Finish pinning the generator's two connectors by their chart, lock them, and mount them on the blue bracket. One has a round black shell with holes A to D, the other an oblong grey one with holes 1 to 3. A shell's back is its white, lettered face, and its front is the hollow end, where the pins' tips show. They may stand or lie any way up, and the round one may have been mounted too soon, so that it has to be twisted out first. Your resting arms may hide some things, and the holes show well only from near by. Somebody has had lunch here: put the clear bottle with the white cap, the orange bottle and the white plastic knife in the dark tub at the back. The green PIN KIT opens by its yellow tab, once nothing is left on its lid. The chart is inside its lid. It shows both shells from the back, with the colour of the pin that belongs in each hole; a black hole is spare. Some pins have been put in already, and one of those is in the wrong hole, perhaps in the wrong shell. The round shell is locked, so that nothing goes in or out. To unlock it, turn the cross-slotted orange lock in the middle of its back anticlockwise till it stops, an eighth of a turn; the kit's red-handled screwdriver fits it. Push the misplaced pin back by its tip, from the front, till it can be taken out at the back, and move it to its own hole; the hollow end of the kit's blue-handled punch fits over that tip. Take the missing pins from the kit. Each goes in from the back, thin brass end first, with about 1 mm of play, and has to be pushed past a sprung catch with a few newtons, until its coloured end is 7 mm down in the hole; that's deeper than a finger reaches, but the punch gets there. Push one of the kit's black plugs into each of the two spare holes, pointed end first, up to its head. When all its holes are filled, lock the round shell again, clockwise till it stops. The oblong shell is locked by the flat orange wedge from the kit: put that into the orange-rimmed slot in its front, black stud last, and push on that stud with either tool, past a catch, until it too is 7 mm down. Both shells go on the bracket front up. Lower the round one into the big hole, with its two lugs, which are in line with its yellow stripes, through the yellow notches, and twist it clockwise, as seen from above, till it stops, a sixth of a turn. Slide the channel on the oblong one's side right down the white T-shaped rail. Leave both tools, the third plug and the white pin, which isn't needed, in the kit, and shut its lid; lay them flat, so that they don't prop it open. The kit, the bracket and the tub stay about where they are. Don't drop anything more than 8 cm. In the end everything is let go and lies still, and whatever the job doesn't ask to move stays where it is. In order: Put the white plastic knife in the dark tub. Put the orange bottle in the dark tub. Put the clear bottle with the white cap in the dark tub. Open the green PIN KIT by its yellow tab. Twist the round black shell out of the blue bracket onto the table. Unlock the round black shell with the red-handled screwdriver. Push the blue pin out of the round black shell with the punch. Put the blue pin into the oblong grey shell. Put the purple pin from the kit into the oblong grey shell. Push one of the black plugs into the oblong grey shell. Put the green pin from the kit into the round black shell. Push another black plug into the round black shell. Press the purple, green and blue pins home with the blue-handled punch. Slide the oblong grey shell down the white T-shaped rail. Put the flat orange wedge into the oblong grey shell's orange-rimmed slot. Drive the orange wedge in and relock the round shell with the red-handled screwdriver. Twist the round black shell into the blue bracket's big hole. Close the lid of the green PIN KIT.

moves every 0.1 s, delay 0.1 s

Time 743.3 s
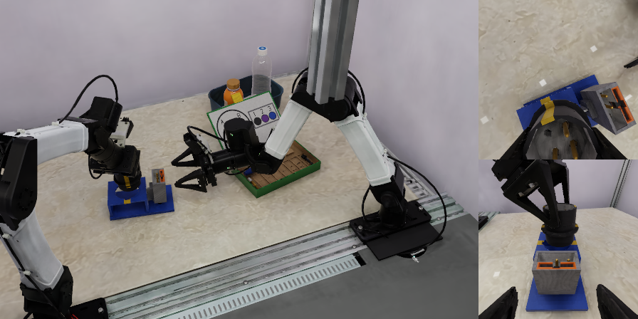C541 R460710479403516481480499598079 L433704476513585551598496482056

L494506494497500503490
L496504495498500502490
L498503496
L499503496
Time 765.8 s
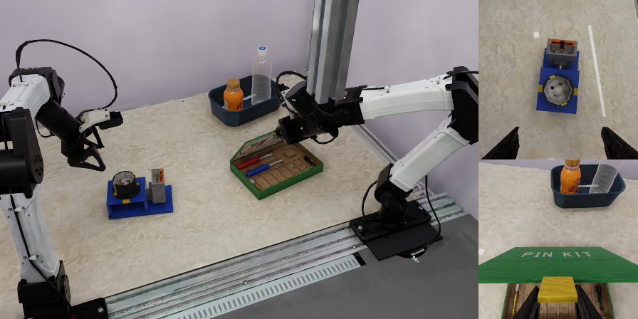C541 R530698504460566564584497555042 L421689470549586513527499404079

R510480486498502502500
R505461486501502507500
R502450486502502510500
R499445489503503511500
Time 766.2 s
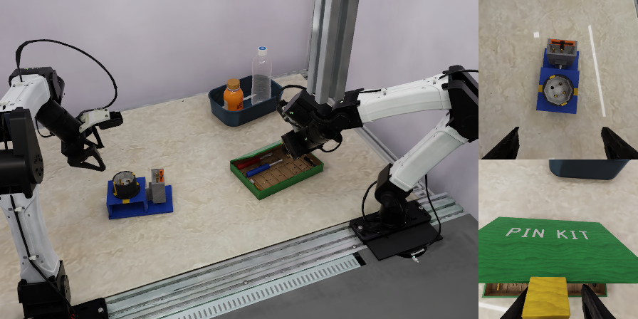C541 R535703499467574559582492557049 L421689470549586513527499404079

R500447492504503511500
R501455495504504510500
R502461497504504510500
R501465500504504509500
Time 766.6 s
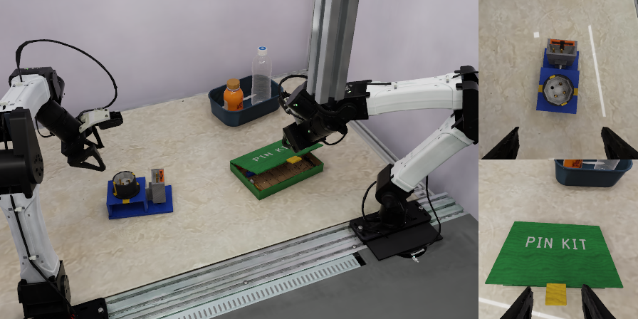C541 R535695495464573558581495558049 L421689470549586513527499404079

R500468501505504509500
R498468503505504510500
R498469503505504510500
R497469503505504510500
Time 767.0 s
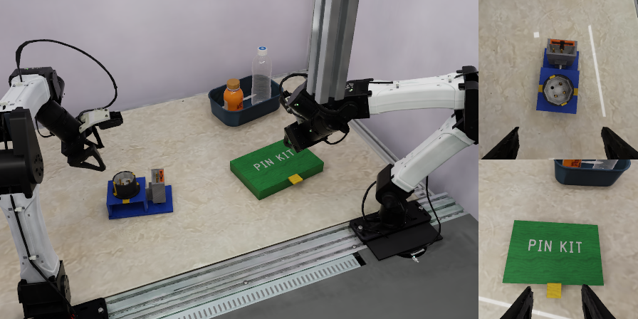C541 R535695495464573558581494558049 L421689470549586513527499404079

R497469503505504510500
R497472503504503510500
R499481503503503507500
R501494502501502502500
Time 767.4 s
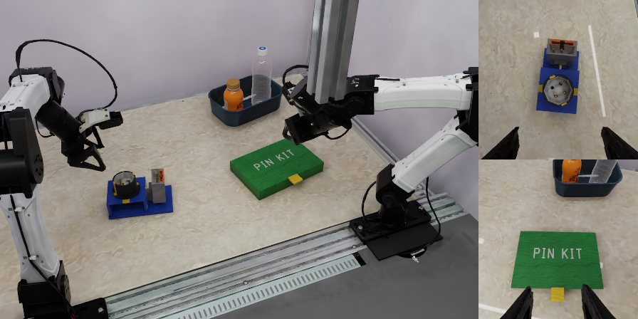C541 R535687495460568561583499556049 L421689470549586513527499404079

hold
R499503500
R499503499
R498503499
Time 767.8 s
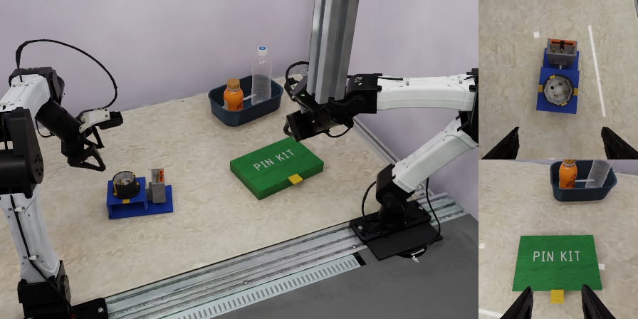C541 R535686496460567563584500554049 L421689470549586513527499404079

R499502499
hold
hold
hold
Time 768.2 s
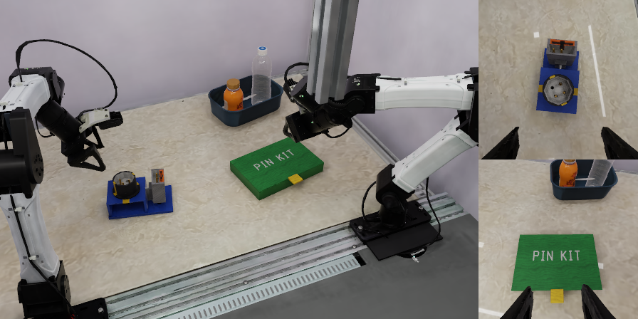C541 R535687496461567562584499554049 L421689470549586513527499404079

hold
hold
hold
hold
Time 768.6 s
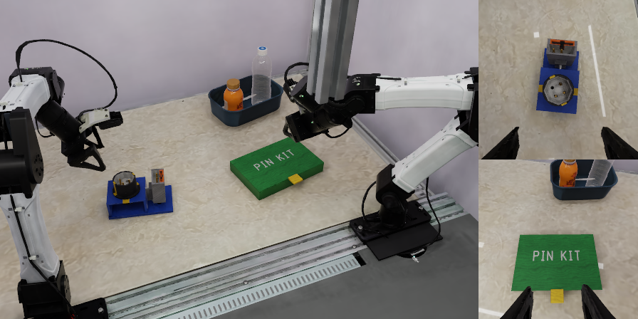C541 R535687496461567562584499554049 L421689470549586513527499404079

hold
hold
hold
hold
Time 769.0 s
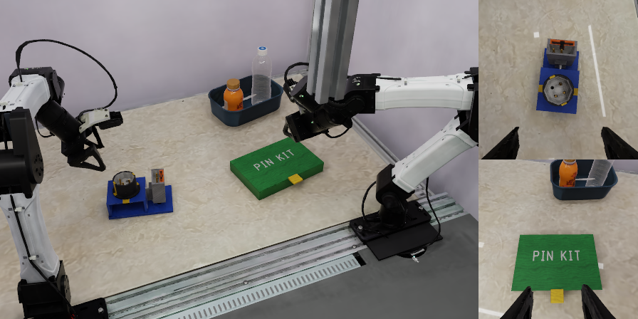C541 R535687496461567562584499554049 L421689470549586513527499404079

hold
hold
hold
hold
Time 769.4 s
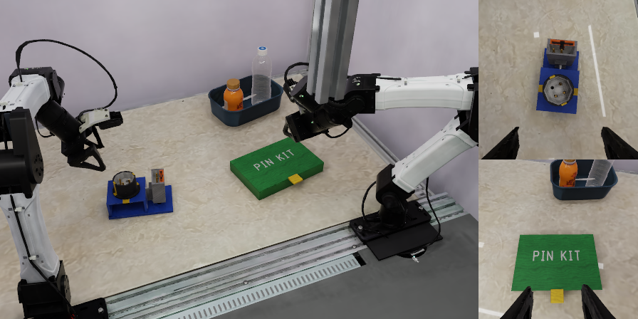C541 R535687496461567562584499554049 L421689470549586513527499404079

done
